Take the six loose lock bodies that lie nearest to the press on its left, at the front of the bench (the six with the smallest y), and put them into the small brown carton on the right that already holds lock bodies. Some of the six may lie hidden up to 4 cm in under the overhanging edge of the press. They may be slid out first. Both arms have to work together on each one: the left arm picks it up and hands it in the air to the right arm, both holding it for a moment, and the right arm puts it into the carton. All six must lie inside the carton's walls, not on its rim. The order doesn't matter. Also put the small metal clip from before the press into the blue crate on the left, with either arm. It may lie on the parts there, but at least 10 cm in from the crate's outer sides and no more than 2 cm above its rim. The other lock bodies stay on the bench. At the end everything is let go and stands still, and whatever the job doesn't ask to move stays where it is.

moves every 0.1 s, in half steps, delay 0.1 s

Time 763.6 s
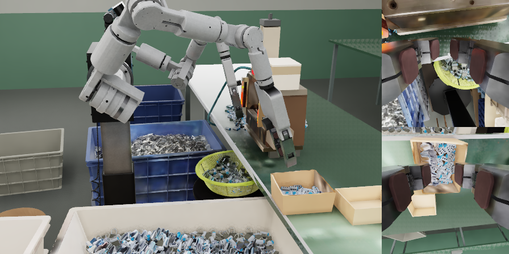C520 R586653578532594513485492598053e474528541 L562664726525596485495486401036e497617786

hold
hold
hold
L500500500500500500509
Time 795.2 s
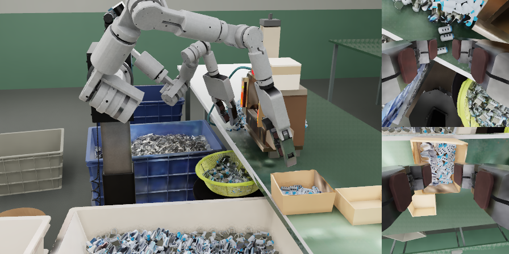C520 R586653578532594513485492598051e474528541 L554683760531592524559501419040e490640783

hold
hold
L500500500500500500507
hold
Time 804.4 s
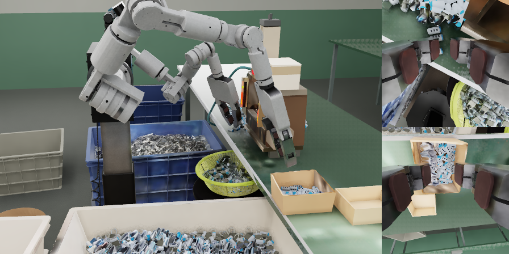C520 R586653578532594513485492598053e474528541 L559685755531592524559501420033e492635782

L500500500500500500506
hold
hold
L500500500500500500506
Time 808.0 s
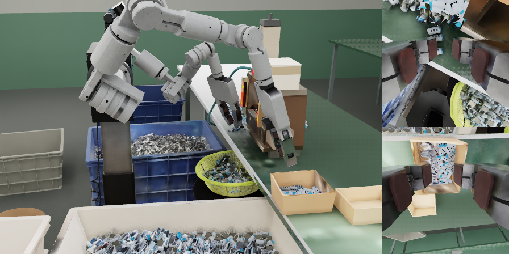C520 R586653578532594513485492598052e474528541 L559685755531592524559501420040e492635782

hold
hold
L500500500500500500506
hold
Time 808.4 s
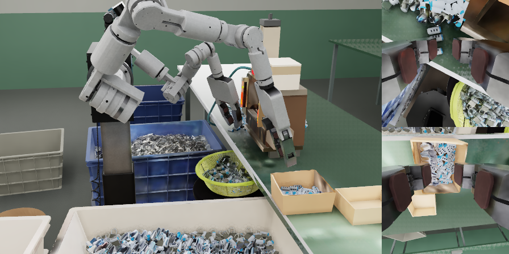C520 R586653578532594513485492598053e474528541 L559685755531592524559501420040e492635782

hold
hold
L500500500500500500505
hold
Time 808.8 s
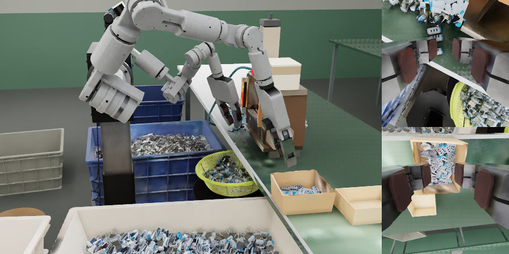C520 R586653578532594513485492598053e474528541 L559685755531592524559501420039e492635782

hold
L500500500500500500507
hold
hold
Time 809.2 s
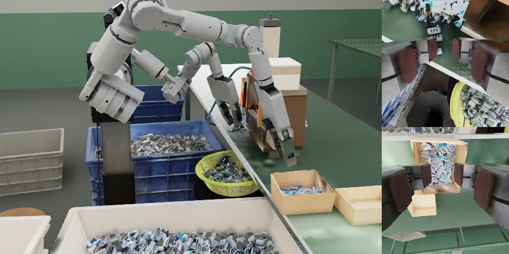C520 R586653578532594513485492598052e474528541 L559685755531592524559501420038e492635783

L497500504497504504500e499502504
L493502509497514510508e498506514
L487504518494526513500e495510523
L484504524492534515500e491516531
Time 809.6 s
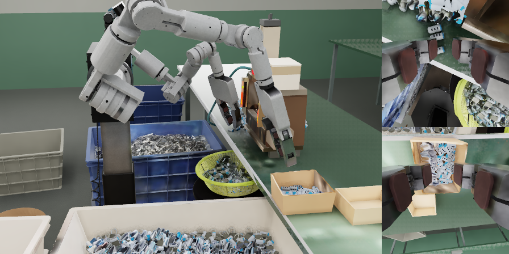C520 R586653578532594513485492598052e474528541 L558685756528594520552503415037e492636784

L486502524490536515500e492516529
L489500523492530511508e492512525
L492500515495518505500e493510517
L497500506498508502500e497506508
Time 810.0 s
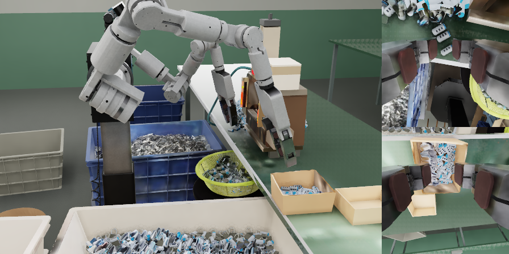C520 R586653578532594513485492598053e474528541 L555684761523597509530501405037e490638789

hold
L500500500500500500506
hold
hold
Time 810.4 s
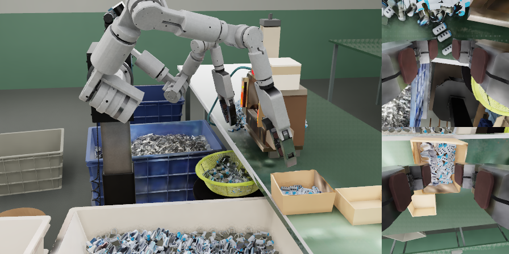C520 R586653578532594513485492598052e474528541 L555685761523597508528501404035e490638790

L500500500500500500506
hold
hold
hold
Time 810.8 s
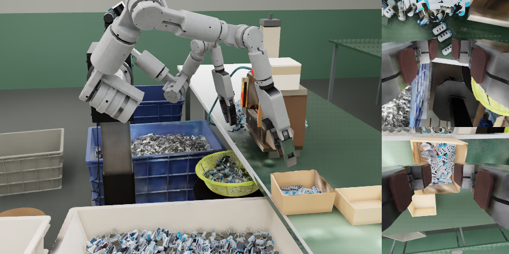C520 R586653578532594513485492598051e474528541 L555685761523597508528501404035e490638790

L500500500500500500506
hold
hold
hold
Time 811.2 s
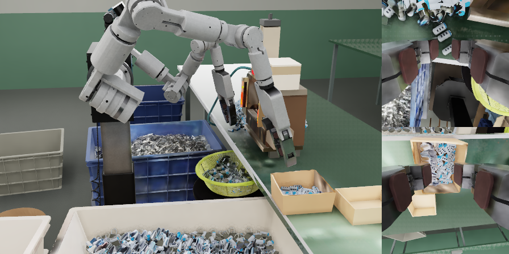C520 R586653578532594513485492598052e474528541 L555685761523597508528501404033e490638790

L500500500500500500508
hold
hold
hold
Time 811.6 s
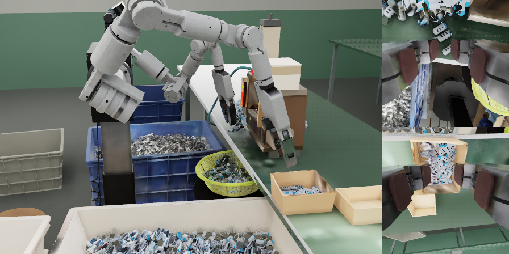C520 R586653578532594513485492598053e474528541 L555685761523597508528501404033e490638790

L500500500500500500508
hold
hold
L500500500500500500506
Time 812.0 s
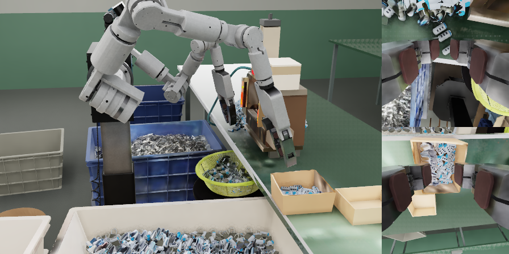C520 R586653578532594513485492598051e474528541 L555685761523597508528501404034e490638790

L500500500500500500505
hold
hold
hold
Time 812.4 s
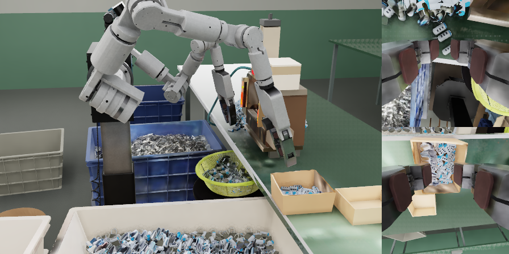C520 R586653578532594513485492598052e474528541 L555685761523597508528501404033e490638790

L500500500500500500507
hold
hold
hold
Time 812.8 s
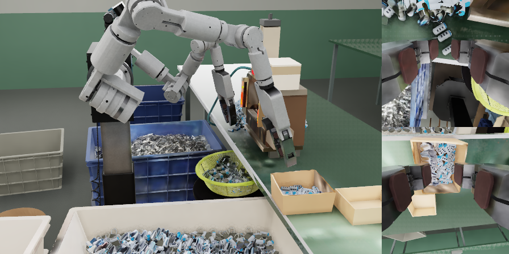C520 R586653578532594513485492598053e474528541 L555685761523597508528501404034e490638790

L500500500500500500506
hold
hold
hold
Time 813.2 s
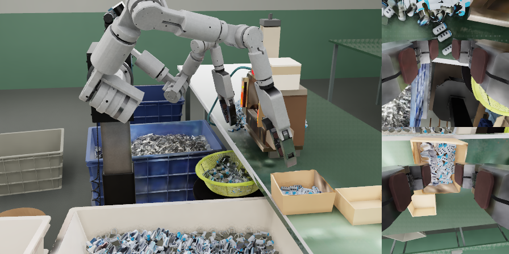C520 R586653578532594513485492598052e474528541 L555685761523597508528501404034e490638790

L500500500500500500508
hold
hold
hold
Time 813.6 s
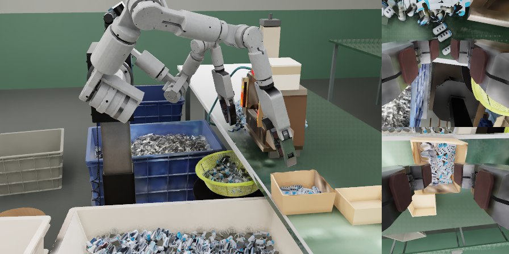C520 R586653578532594513485492598051e474528541 L555685761523597508528501404033e490638790

L500500500500500500506
hold
hold
hold
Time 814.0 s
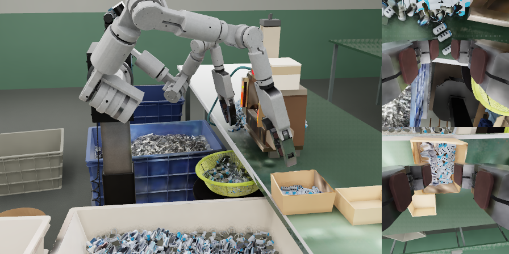C520 R586653578532594513485492598052e474528541 L555685761523597508528501404033e490638790

L500500500500500500509
hold
hold
hold
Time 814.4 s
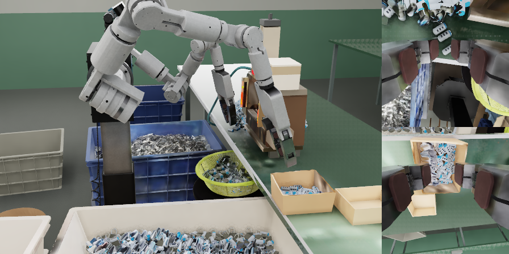C520 R586653578532594513485492598053e474528541 L555685761523597508528501404033e490638790

L500500500500500500507
hold
hold
hold
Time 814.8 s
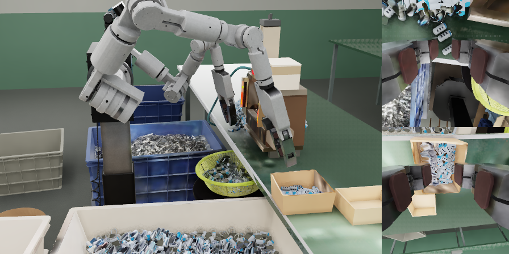C520 R586653578532594513485492598051e474528541 L555684761523597508528501404033e490638790

L500500500500500500508
hold
hold
hold
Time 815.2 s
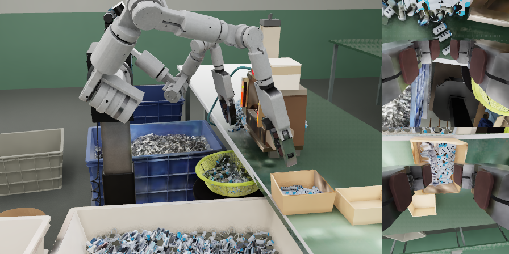C520 R586653578532594513485492598052e474528541 L555685761523597508528501404034e490638790

L500500500500500500505
hold
hold
L500500500500500500505
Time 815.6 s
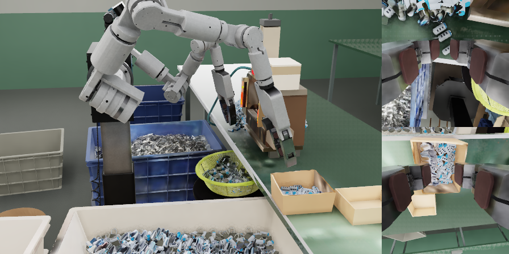C520 R586653578532594513485492598053e474528541 L555684761523597508528501404034e490638790

L500500500500500500506
hold
hold
L500500500500500500506
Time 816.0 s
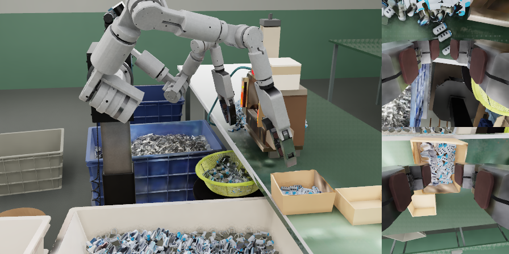C520 R586653578532594513485492598052e474528541 L555684761523597508528501404035e490638790

hold
hold
hold
L500500500500500500507
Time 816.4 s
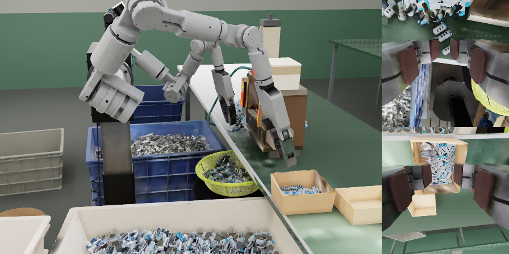C520 R586653578532594513485492598051e474528541 L555684761523597508528501404036e490638790

hold
hold
hold
L500502500500500500488
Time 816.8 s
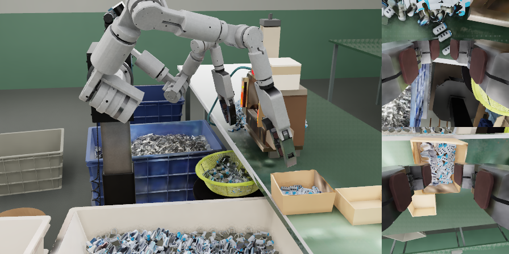C520 R586653578532594513485492598053e474528541 L555684761523597508528501404036e490638790

L502504500500500500480
L507514497500500500495
L509522493
L507520493e500500516
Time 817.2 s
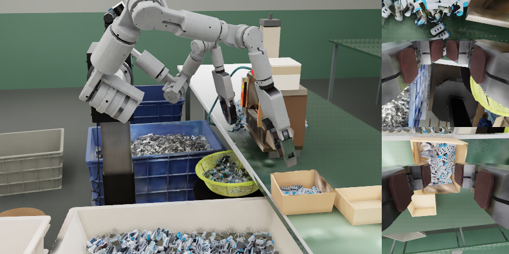C520 R586653578532594513485492598053e474528541 L556686760523597507528500404015e490639790

L505516497e499498520
L505514505
L504512503
L500510502
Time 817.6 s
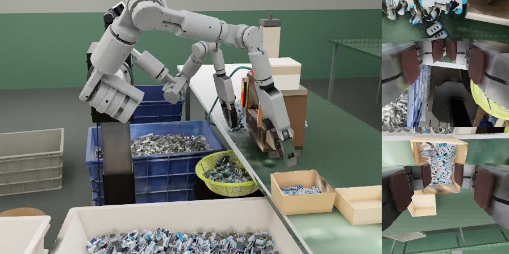C520 R586653578532594513485492598052e474528541 L557689759523597507528500404018e490640793

L500508502
L500508500
L500508500
L500506500e500498514
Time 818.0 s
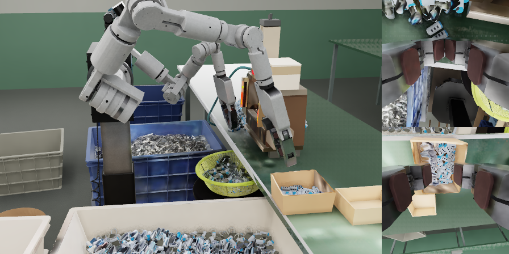C520 R586653578532594513485492598052e474528541 L557691759523597507528501404017e489640793

L499504492e503494508
L500500484
L500500486
L498500486
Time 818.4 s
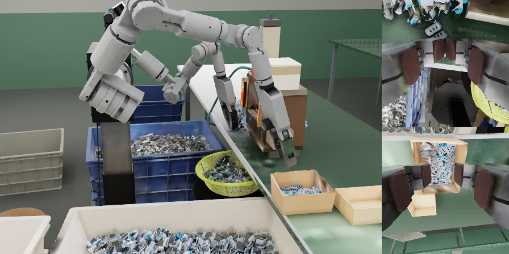C520 R586653578532594513485492598053e474528541 L558691759524597508528501404017e490639794

L498502486
L500502484
L501498492e505490509
L500500500
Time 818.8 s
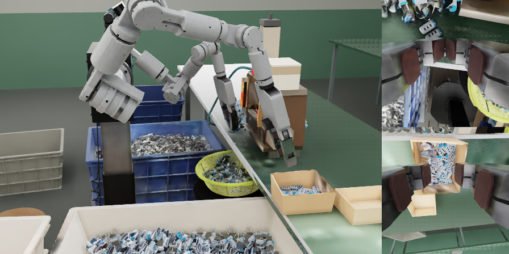C520 R586653578532594513485492598052e474528541 L557691755523597508528501404017e490639792

L500500500
hold
hold
hold
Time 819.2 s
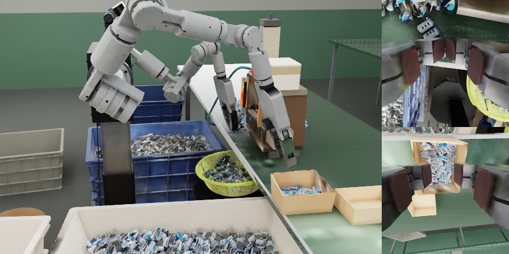C520 R586653578532594513485492598051e474528541 L557691755523597507528501404017e490638793

hold
L498490502
L495478503
L494474499500500500521
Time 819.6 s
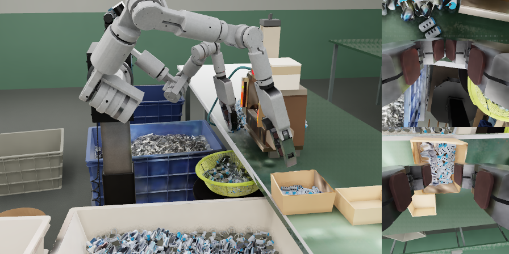C520 R586653578532594513485492598053e474528541 L556691756522597508528502404017e491637793

L490474497500500500521
L489474494500500500505
L491478495e505484507
L496490497e504490513
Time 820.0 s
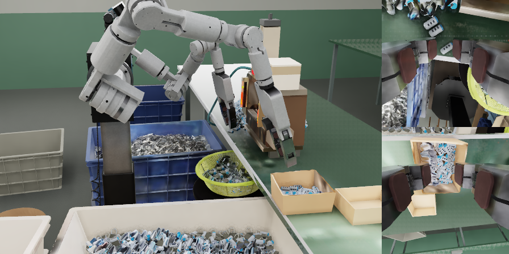C520 R586653578532594513485492598052e474528541 L554686755522597508528502404037e492635792

L500496502
L500500500500500500506
hold
hold
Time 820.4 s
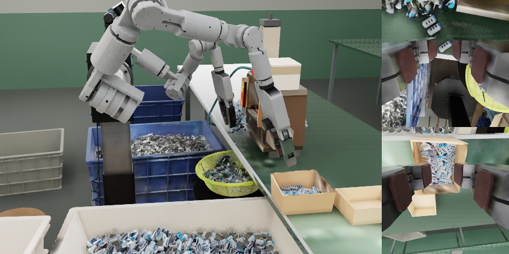C520 R586653578532594513485492598051e474528541 L554685754522597508528501404039e492634793

hold
L500500500500500500506
L500500500500500500505
hold
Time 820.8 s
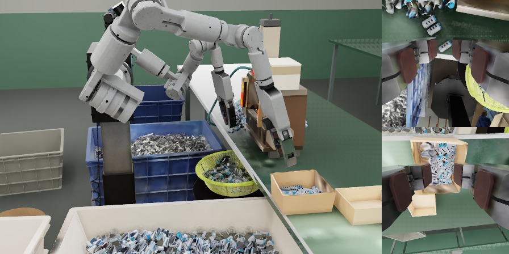C520 R586653578532594513485492598052e474528541 L554685754522597508528501404040e492634793

hold
hold
L500500500500500500505
hold
